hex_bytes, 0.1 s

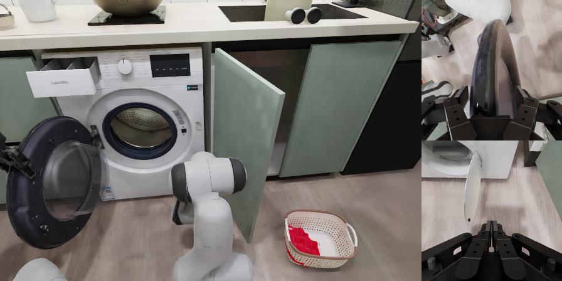R -51 1054 807, -5 88 48, 99 -1 12, 2. L -563 523 501, 28 96 -1, -93 27 26, 64. Camera 1157, 0 62 78, 100 0 0

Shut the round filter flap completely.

80A77081581E807807FCF8008008008008008003E0
